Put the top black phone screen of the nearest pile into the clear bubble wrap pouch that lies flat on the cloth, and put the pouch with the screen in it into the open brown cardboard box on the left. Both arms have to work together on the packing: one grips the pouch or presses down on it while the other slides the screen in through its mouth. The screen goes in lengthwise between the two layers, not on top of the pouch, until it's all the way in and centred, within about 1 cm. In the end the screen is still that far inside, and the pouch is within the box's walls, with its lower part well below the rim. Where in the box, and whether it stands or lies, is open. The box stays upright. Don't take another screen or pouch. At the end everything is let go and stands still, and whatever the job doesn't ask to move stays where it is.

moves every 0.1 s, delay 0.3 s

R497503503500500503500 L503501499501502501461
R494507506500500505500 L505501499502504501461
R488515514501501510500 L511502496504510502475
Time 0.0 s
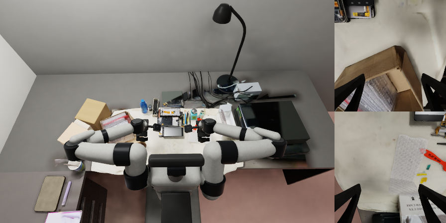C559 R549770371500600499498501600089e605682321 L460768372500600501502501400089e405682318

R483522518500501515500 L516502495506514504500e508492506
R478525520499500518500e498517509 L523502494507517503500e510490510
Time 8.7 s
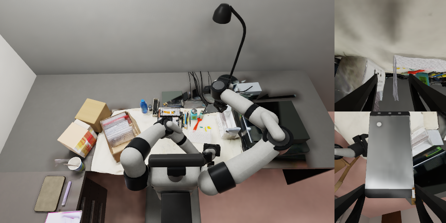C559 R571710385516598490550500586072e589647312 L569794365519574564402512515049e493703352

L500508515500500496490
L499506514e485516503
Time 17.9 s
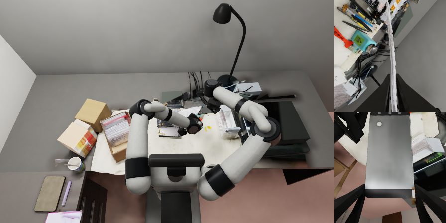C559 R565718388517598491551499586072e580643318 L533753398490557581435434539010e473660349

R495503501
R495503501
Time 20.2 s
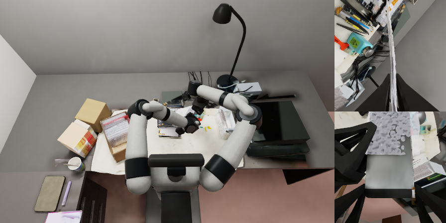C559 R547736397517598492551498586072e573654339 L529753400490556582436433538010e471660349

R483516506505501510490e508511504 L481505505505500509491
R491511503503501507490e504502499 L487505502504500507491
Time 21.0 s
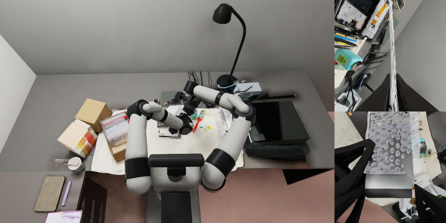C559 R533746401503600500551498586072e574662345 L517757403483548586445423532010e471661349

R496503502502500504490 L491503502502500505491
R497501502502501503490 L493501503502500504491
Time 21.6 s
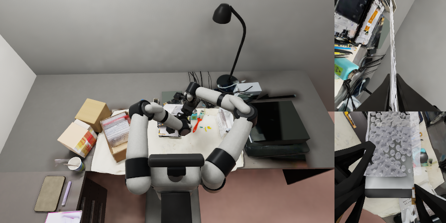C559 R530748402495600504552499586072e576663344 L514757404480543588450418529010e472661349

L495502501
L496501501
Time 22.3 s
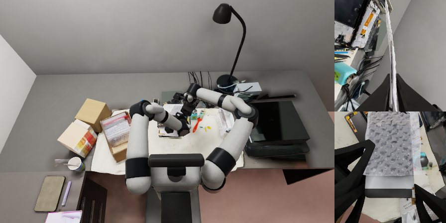C559 R529749403492600506551499586072e577664344 L512757405478541589453416527010e473661349

hold
hold
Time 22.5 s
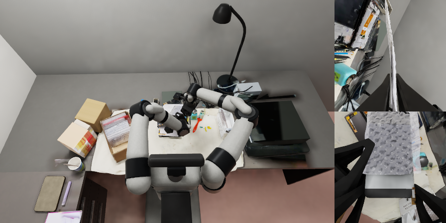C559 R529749403492600506551499586072e577664344 L512757405478541589454416527010e473661349

hold
R500500500500500501519
R500500500500500501519
R500500500500500500518
hold
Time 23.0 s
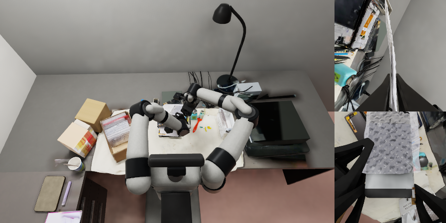C559 R529749403492599506552499586072e577664344 L512758405478541589454416527010e473661349

R498500499
hold
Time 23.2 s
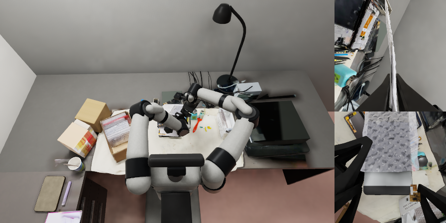C559 R530749403492599506552499585087e577664343 L511758405478541589454415527010e473661349

hold
hold
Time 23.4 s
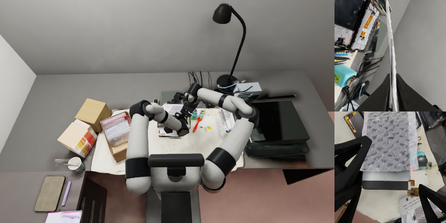C559 R530749403492599507552499585088e577664343 L511758405478541589454415527010e473661349

hold
R501496498
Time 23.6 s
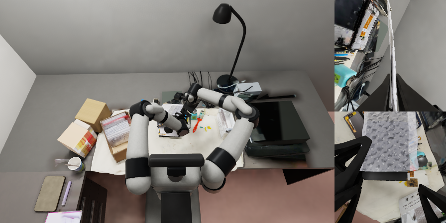C559 R530749403492599507552499585089e577664343 L511758405478541589454415527010e473661349

R504492496
R511485492 L498497499500500498491
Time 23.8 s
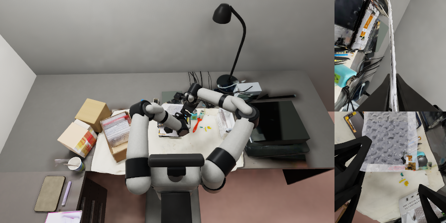C559 R530749403492599507552499585089e577664343 L511758405478541589454415527010e473661349

R516480491 L496495498499500497491
R524475491 L492491496496500495491
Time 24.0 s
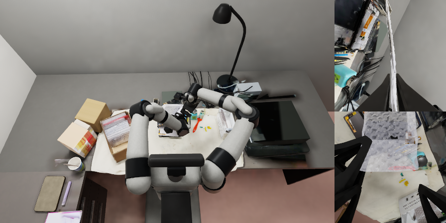C559 R530749403492599507552498586089e577663343 L511758405478541589454415527010e473661349

R529474489 L491488496495500492491
R529473488 L490483496496500491491
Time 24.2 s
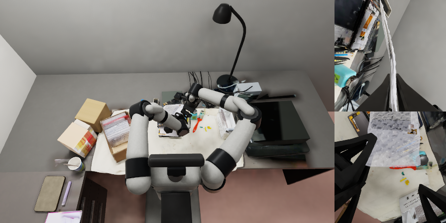C559 R531744400490599506551500586089e579660340 L510757405478541589453416527010e471660348

R528473489 L490483496496500491491
R524478491 L487482494494500489491e466484484
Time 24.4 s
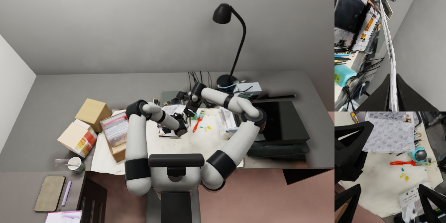C559 R536740398491599506551500586089e582657335 L508756404480545587450419531010e468658347

R520482492 L485479493494500488491e462483480
R514488494 L478476492493499488491
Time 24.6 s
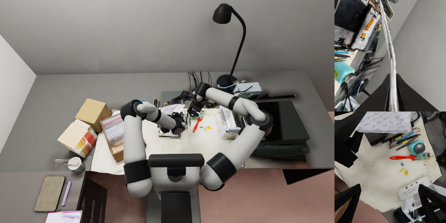C559 R539736396491599506551499586089e584655331 L506753403482548586446422532010e464655345

R510492496 L476475491493499487491
R507496499 L474474490493499486491
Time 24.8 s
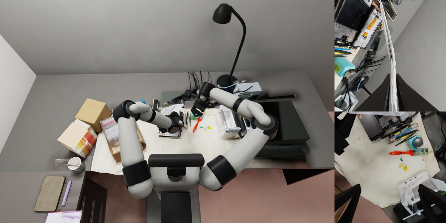C559 R544731394491599506551499586089e585652326 L503749401487554583439430537010e456651340

R505498499 L471475488493499486491
R504499500 L467478486492499486491
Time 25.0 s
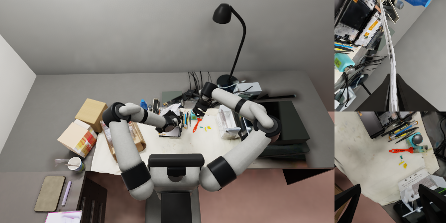C559 R545730393491599506551499586089e586651324 L499746400490559580435435539010e450648336

R504499500 L462482483492499486491
R503499500 L459485481492498486491e458505446
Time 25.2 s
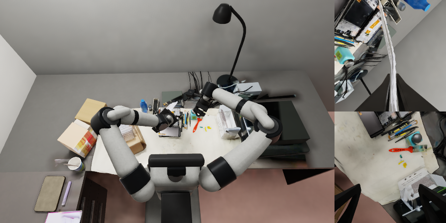C559 R545730393491599506551499586089e586651324 L495740398497563578428445542010e442645328

R503499500 L458486479492498486491e461511444
R503499500 L457488478493497487491
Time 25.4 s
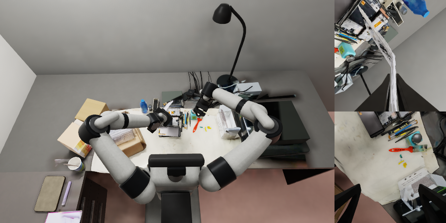C559 R545730393491599506551499586089e586651323 L486736394505568573422457545010e432643315

R502499500 L457490477494497489491
L458492475496498491491
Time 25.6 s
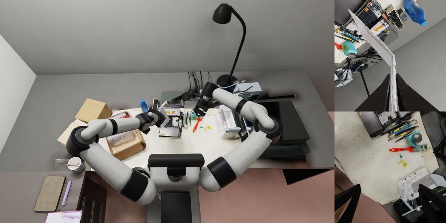C559 R546729393492599506551499586089e586651323 L478733390511572569418468547010e425645305

L458493475497499493491e482525445
L457496474499498496491e484531445
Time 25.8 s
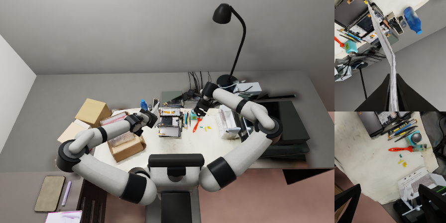C559 R546729393492599507552499586089e586651323 L471732387514573567415474546010e421647296

L458499473499498497491
L461500473
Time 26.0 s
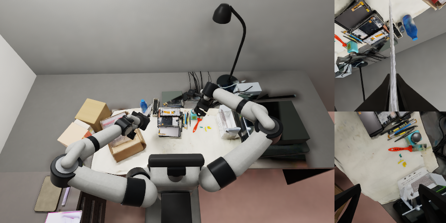C559 R546729393492599507552499586089e586651323 L459731380517575564414480546010e417652283

L461500475500498499491
L464498480
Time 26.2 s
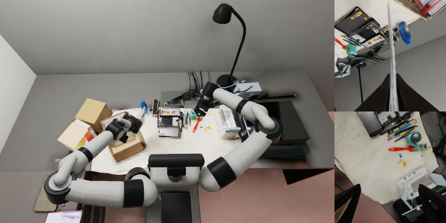C559 R546729393492599507552499586089e586651323 L451730375518574564413481545010e415658272

L470498482
L478499486
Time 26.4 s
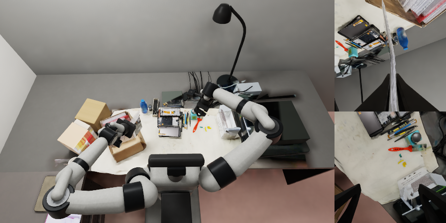C559 R546729393492599507552499586089e586651323 L443731370517575564413482545010e416664263

L482499489e506505485
L489500492e505497491
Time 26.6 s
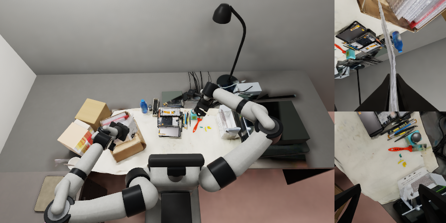C559 R546729393492599507552499586089e586651323 L437730366517575564412481545010e416669257

L495504492
L503506493498500497491
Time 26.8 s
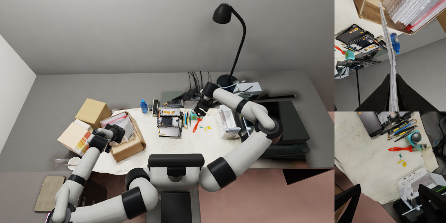C559 R546729393492599507552499586089e586651323 L433730364516574565412481544010e417671254

L504500498
L504499500
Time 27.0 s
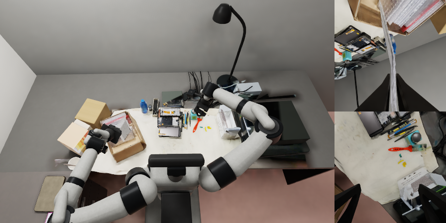C559 R546729393492599507552499586089e586651323 L430730362515575564412481543010e418671252

L505499499
L505499499
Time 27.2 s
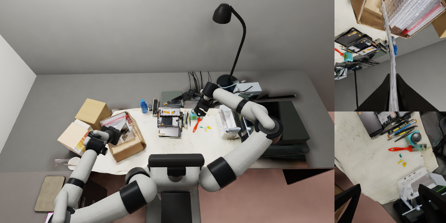C559 R546729393492599507552499586089e586651323 L430731362515575564411482543010e418671252

L505500499
L503500500
L502500500
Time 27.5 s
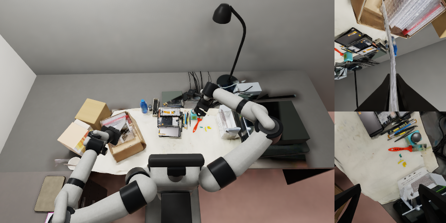C559 R546729393492599507552499586089e586651323 L430731362516575564411482543010e418671252

hold
hold
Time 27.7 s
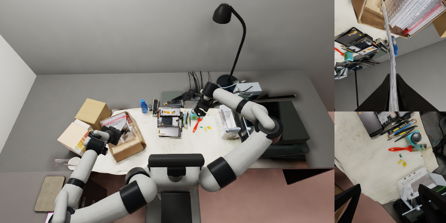C559 R546729393492599507552499586089e586651323 L430731362516575564411482543010e418671252

hold
L502514499
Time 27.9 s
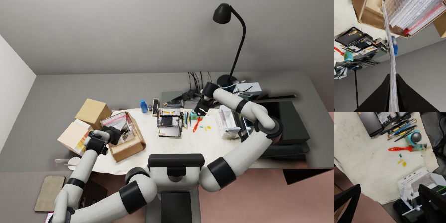C559 R546729393492599507552499586089e586651323 L430731362516575564411482543010e418671252

L502529498
L498534497
L494532499
L494534499e495483520
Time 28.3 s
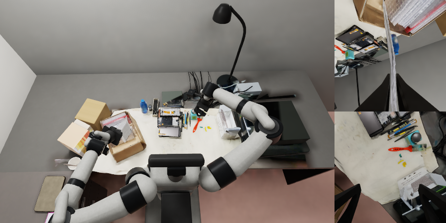C559 R546729393492599507552499586089e586651323 L433735362519574565412484544010e418671253

L496530497e496483520
L497531494498499502491
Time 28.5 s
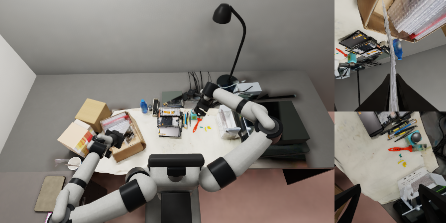C559 R546729393492599507552499586089e586651323 L433741362519574565411484544010e417669255

L500527498
L499526498
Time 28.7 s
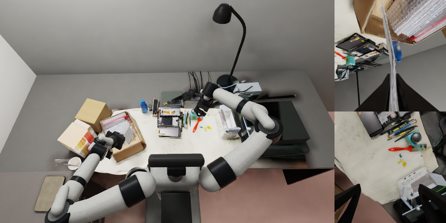C559 R546729393492599507552499586089e586651323 L432746361518574565411484543010e417667258

L495525496
L495517500
